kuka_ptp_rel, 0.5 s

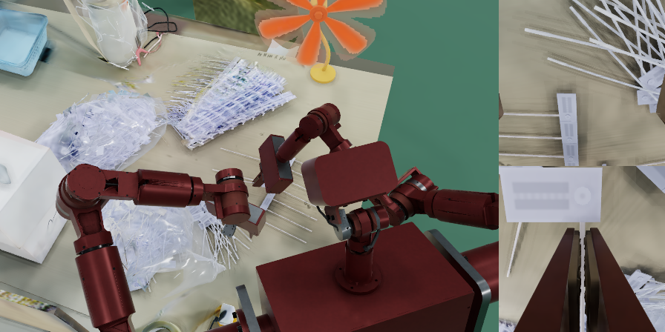R joints -27 106 72 -69 20 94 126, 489 13 62, 11 43 -90, -99 15 -5, 1. L joints -42 86 25 -106 -98 59 127, 356 107 96, 7 -7 -99, 70 71 0, 74. Camera -138 226 1161, 52 -16 -84, -29 -96 0

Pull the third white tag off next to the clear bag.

R: PTP_REL {A1 1.35, A2 2.21, A3 -1.45, A4 5.72, A5 0.15, A6 -2.13, A7 18.14}
R: GRIP(0.0)
L: PTP_REL {A1 0.82, A2 -0.24, A3 -0.94, A4 0.19, A5 0.40, A6 1.15, A7 0.00}
L: GRIP(74.0)
